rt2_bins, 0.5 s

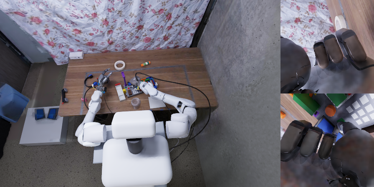R 565 23 43, 17 5 -98, -94 -28 -18, 0, tips -37 -151 228, -39 -159 232, -20 -140 138, -1 -142 133, 16 -149 128. L 652 214 163, 38 -92 8, 79 28 -55, 94, tips -98 111 211, -104 224 214, -43 152 124, -25 150 119, -8 162 111. Camera -192 -21 1305, 47 -1 -88, -6 -100 -1

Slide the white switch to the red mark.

0 125 140 128 128 128 128 255 128 128 128 128 128 128 128 128 128 128 128 128 128 128 128 128 128 128 128 128 128 0 128 128 128 128 128 128 128 128 128 128 128 128 128 128 128
